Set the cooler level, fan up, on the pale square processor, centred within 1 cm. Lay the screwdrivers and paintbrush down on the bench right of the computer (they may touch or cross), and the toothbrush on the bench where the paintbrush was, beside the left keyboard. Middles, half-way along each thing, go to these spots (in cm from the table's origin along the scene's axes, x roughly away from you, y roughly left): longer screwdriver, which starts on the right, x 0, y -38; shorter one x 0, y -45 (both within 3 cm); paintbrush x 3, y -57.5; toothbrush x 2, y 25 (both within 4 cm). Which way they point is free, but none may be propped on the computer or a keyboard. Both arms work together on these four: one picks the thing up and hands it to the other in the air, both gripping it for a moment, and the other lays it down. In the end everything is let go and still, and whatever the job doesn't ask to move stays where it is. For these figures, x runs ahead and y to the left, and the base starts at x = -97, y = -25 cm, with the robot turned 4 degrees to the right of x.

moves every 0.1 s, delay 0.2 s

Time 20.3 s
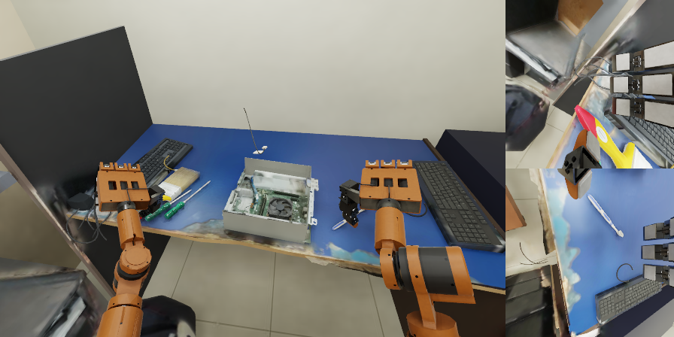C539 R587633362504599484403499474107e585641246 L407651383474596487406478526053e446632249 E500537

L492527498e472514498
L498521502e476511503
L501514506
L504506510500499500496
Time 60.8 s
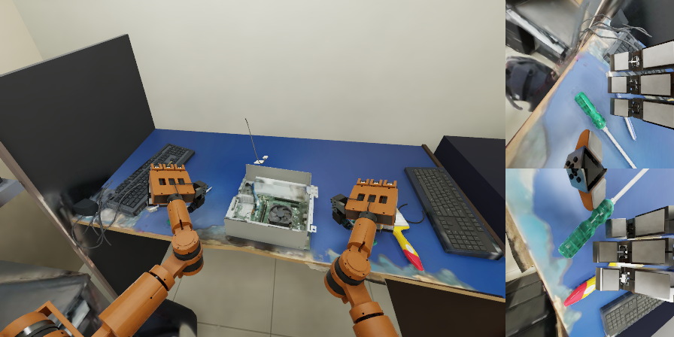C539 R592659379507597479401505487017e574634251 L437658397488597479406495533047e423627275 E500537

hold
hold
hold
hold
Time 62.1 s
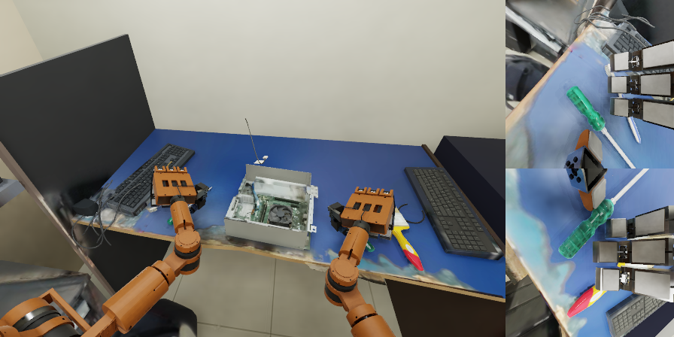C539 R592670379508598481401507491017e580636254 L436668402487597479406495533047e422624280 E500537

R500501500500500499508e509502504 L499505500500501500491
R500499500500500500507 L499502499500500500493
R500498500500500500507 L500501500500500500489
R500491500500500500512 L500501500500500500491
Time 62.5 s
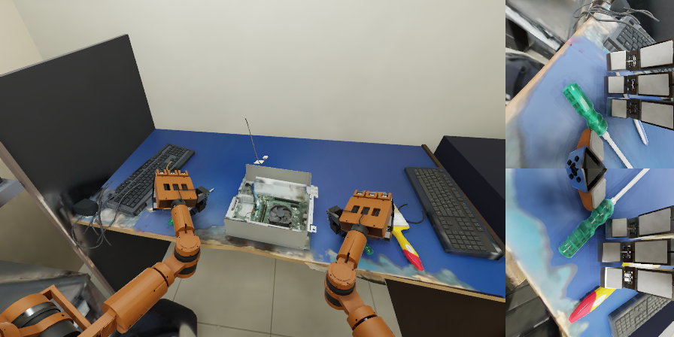C539 R592671379509598481401507491029e582637254 L436669402487597480406494534025e422624281 E500537

R500483500500500500511 L500500500500500500489
R500474500 L500497500
R499468500 L500493500
R499476501 L500482500
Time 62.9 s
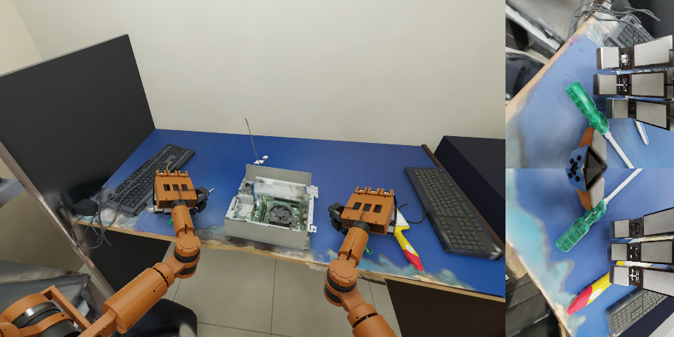C539 R593664379510598481401508491040e581636255 L436670402487597480406494534015e422624280 E500537

R499488501e503500504 L500473500e497500501
R500496500e508502505 L501476500e497499502
L501482501
L500491500
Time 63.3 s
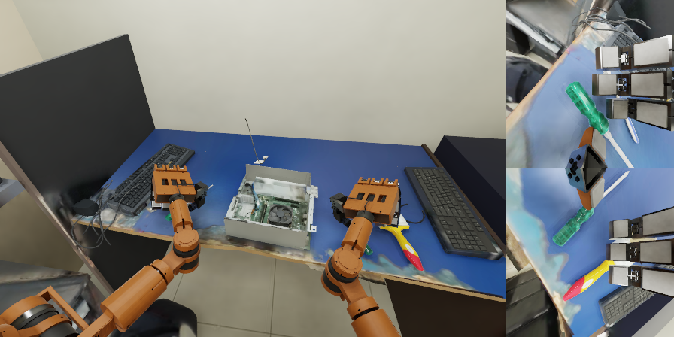C539 R592658379509598481401507491041e579636255 L436661402486597479406494534016e421625280 E500537

L500498500
hold
hold
hold
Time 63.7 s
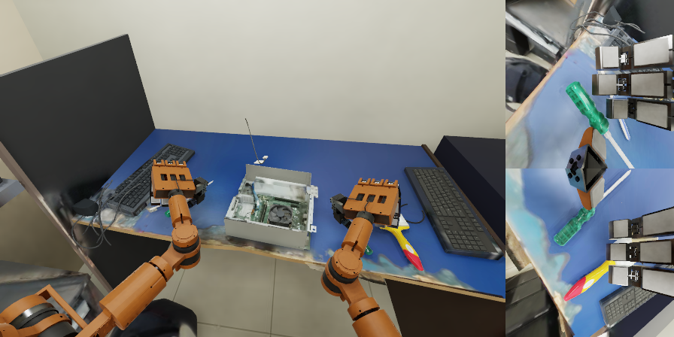C539 R592657379508598482401507491041e580636254 L436658402487597480406495534016e420626279 E500537

R495495497502499503500 L504495495501500497500
R490492495503498506500 L508490491502501494500
R479484489507496512500 L516480481504503487500
R470479483510494517500 L523473472506504481500
R464474478512493520507 L527468465507505477500
R460472477513492522507e509504464 L530465461507506475500
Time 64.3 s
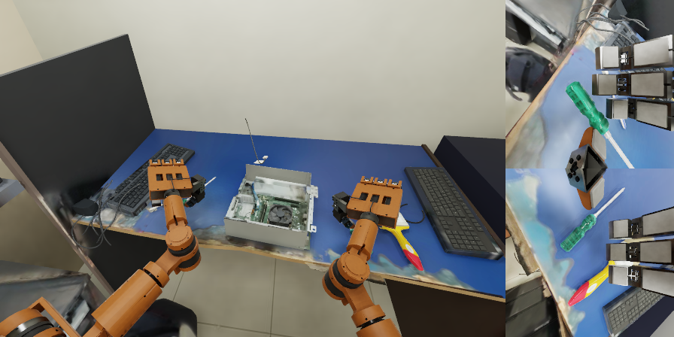C539 R585651375494599491401493486041e580637247 L442650395503599486408508537016e419629272 E500537

R460471476514492523500e514504466 L531463461507506475500
R461471476514492522500 L531464461508505475500
R461472476513492521500 L531464461508505475500
R460472476513492522500 L530464461507506475500
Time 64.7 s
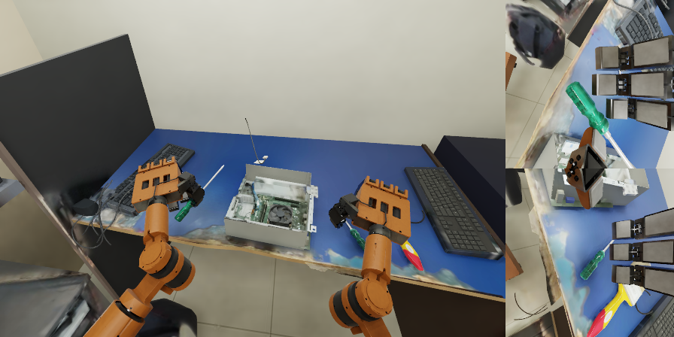C539 R566637364457590510413462468048e585638232 L457632378543590498421538549016e417636255 E500537

R461472476513492522500 L532464463507506476500e505505463
R461472476514492521500 L534466465507505477500e508503465
R461472476514492521500 L541472472506505479500
R462473477513492521500e516499485 L547477478506504482500
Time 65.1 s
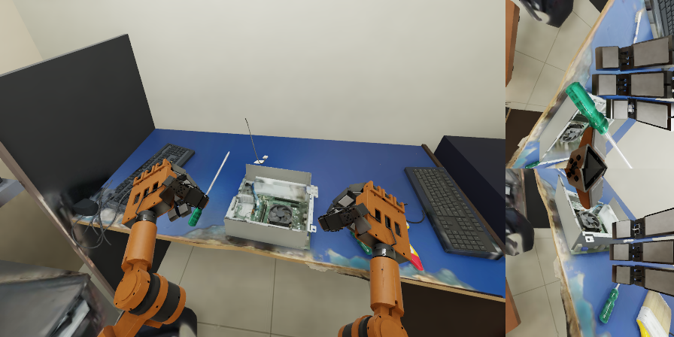C539 R550626355430570518432445452048e591639223 L470619365569572502440555558016e418638244 E500537

R464475478513492519500e511499490 L553482485505504484500
R465476480512493518500 L557486489505503486500
R475483485508495512500 L559486491505503486500
R484489490506497508500 L559485491505503487500
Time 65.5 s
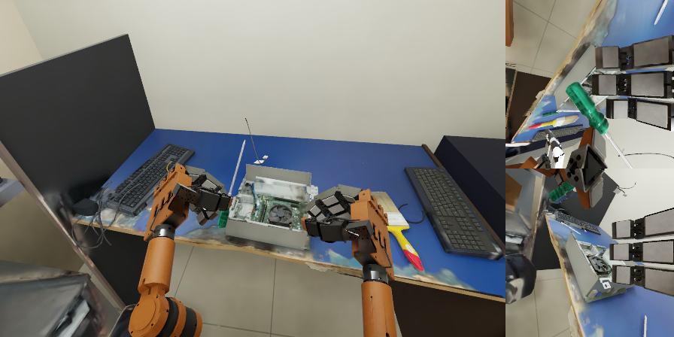C539 R534614345410539518459438433048e598639219 L495611358587550503462563567016e426637239 E500537

R492494496503499504500 L553486492504503488500
R498499499 L549487492504503489500
L535491495503502492500e510494517
L522494497502501495500e504496517
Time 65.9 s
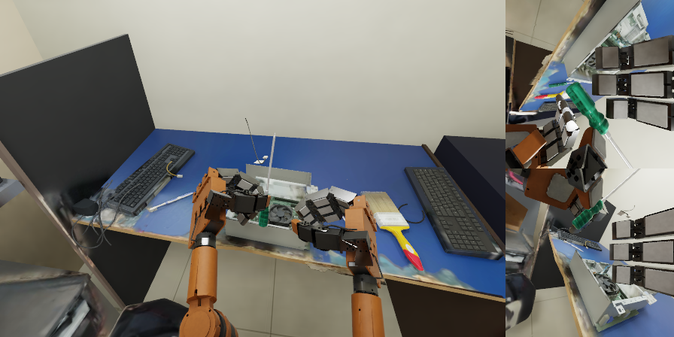C539 R531611343408534518464438430048e599640220 L516606355594533501476565572016e433634243 E500537

L510496499
L503499500
hold
hold
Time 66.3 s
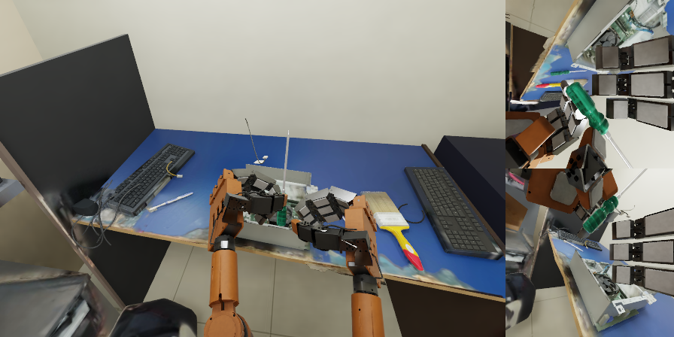C539 R531611343408534518464438430048e599640221 L520605354595530501478565573016e435633247 E500537

hold
R496503506
R492506511501500500500
R486507515
R481508517
R482504512
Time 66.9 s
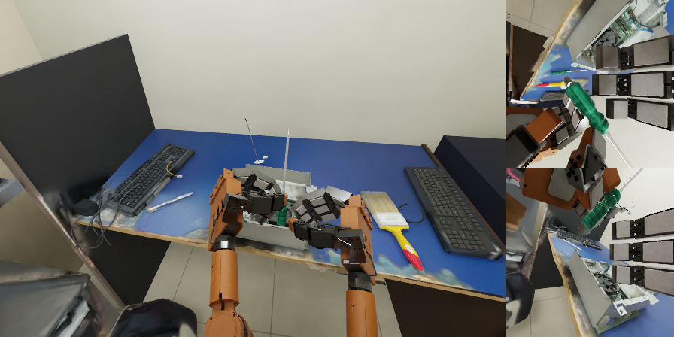C539 R527615348408534519463439430048e596640224 L520605354595530501478565573016e435633247 E500537

R486501506
R493500503501500500488
R497500501501500500488
R499500500500500500495
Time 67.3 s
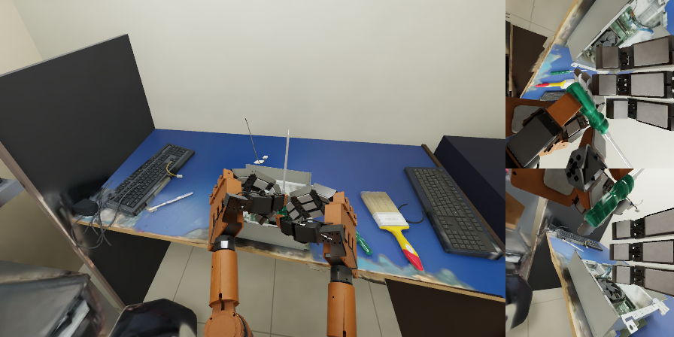C539 R522615350408533519464439430033e593640228 L520605354595530502478565573016e435633247 E500537

R500499500500500500491
R500499501500500500491
R500500501500500500488
hold
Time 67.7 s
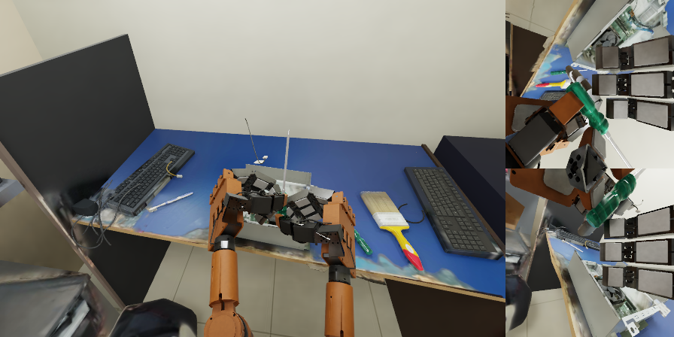C539 R522616350408534519463439430017e593640228 L520604354595530501479565573016e435633247 E500537

hold
hold
hold
hold
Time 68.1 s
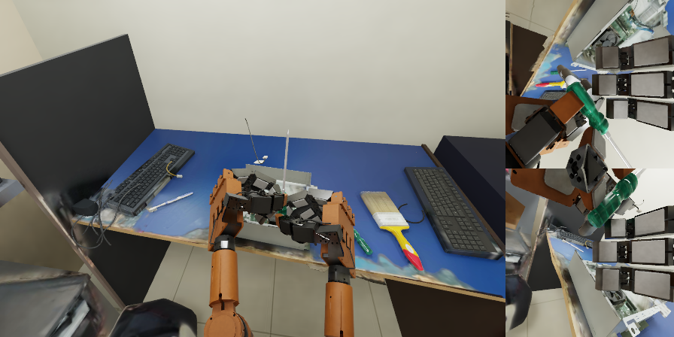C539 R522616350408534519463439429017e593640228 L520604354595530502479565573016e435633247 E500537

L500499500500500500506
L499499500500500500506
L499500499500500500512
L499500500500500500514e493500511
R501499499 L497499500500500500518e490501513
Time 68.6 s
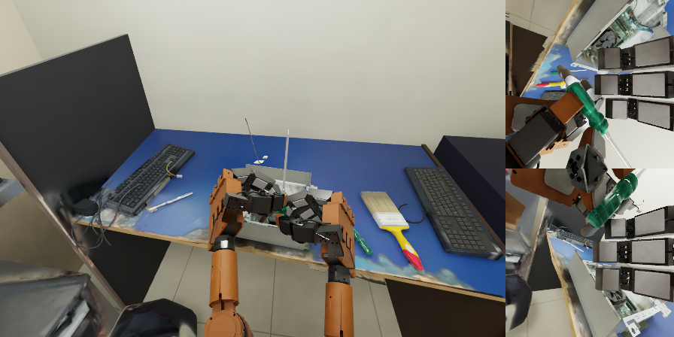C539 R522616350408534519464439429017e593641228 L520605354595530502478565573030e434633247 E500537

R502499499 L494498500500500500515
R507499498 L484498498
R512499497 L475498497
R523499502494503496500 L468500499
